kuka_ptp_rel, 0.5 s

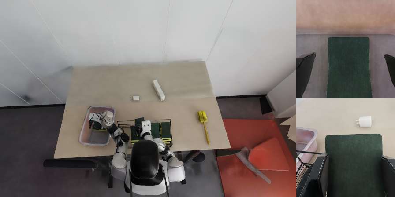R joints -38 2 29 -36 70 56 -78, 289 60 172, 84 39 -36, 32 -91 -24, 50. L joints -66 11 55 17 -21 55 80, 313 364 77, 5 63 -77, 100 -8 0, 80. Camera -82 -21 1110, 50 3 -86, 3 -100 -2

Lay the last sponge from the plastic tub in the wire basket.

R: GRIP(34.4)
L: PTP_REL {A1 -1.60, A2 -1.69, A3 3.10, A4 -1.16, A5 5.65, A6 0.89, A7 -3.05}
